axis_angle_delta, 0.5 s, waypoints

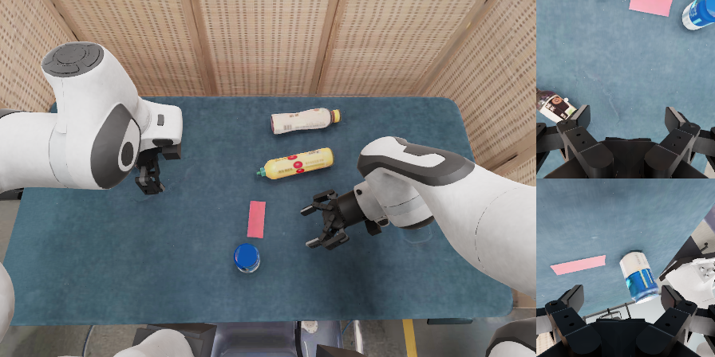R 362 -48 121, -36 72 -59, -93 -21 30, 85. L 401 297 273, 0 -1 -100, -97 -24 0, 85. Camera 170 36 888, 37 4 -93, 16 -99 2

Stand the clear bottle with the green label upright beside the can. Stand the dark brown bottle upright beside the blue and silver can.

right position: 6.5 -11.2 2.4; rotation: -0.66 0.55 -0.52 43.5; gripper: 8.5
left position: 8.8 6.2 -5.5; rotation: 0.04 0.04 1.00 20.8
